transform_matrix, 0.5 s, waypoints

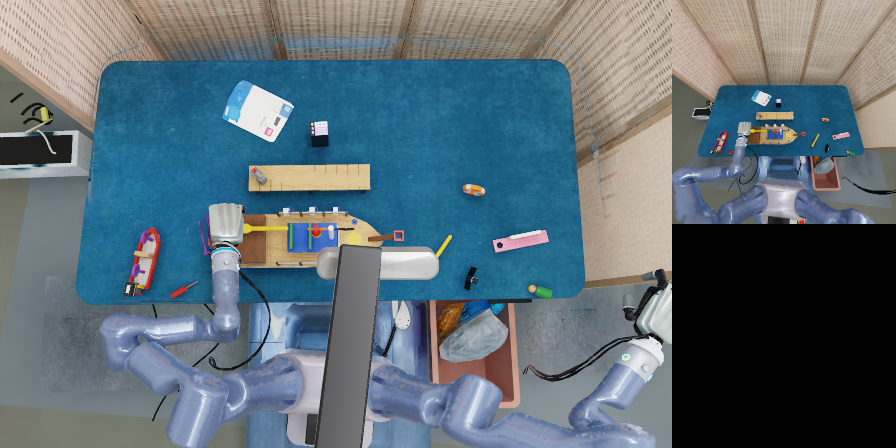R 249 -600 359, 53 24 -81, 77 -54 34, 38, tips -34 80 132, -33 140 133, -28 83 92, -42 84 79, -72 98 93. L 363 274 126, 0 -9 -100, 100 5 -1, 22, tips 17 82 123, 14 128 125, 15 85 84, 29 85 71, 58 99 87. Camera 167 9 1422, 17 1 -99, 6 -100 0
right matrix: 0.360 0.767 0.531 0.249 0.804 -0.544 0.240 -0.600 0.473 0.341 -0.813 0.359; gripper: 0.038; thumb: -0.034 0.080 0.132; index: -0.033 0.140 0.133; middle: -0.028 0.083 0.092; ring: -0.042 0.084 0.079; little: -0.072 0.098 0.093
left matrix: -0.052 0.999 -0.003 0.363 0.995 0.052 -0.089 0.274 -0.088 -0.008 -0.996 0.126; gripper: 0.022; thumb: 0.017 0.082 0.123; index: 0.014 0.128 0.125; middle: 0.015 0.085 0.084; ring: 0.029 0.085 0.071; little: 0.058 0.099 0.087

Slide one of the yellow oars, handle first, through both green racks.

right matrix: 0.361 0.767 0.531 0.249 0.804 -0.544 0.240 -0.600 0.473 0.340 -0.813 0.359; gripper: 0.043; thumb: -0.034 0.081 0.132; index: -0.033 0.139 0.133; little: -0.072 0.097 0.093
left matrix: -0.049 0.999 -0.002 0.365 0.995 0.049 -0.088 0.266 -0.088 -0.006 -0.996 0.126; gripper: 0.007
